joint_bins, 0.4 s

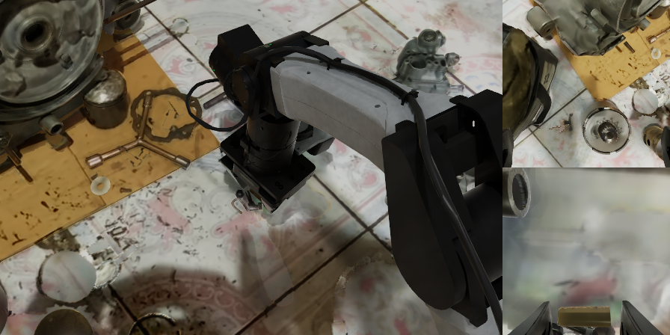R joints 27 128 97 -60 0 75, 374 -85 13, -1 0 -100, -74 -67 1, 45. L joints 12 78 97 -84 7 11, 275 316 299, 44 -4 -90, -2 -100 3, 98. Camera -9 -5 714, 51 -8 -85, -4 -100 7

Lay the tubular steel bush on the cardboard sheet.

129 128 128 128 130 130 105 128 128 128 128 128 128 255
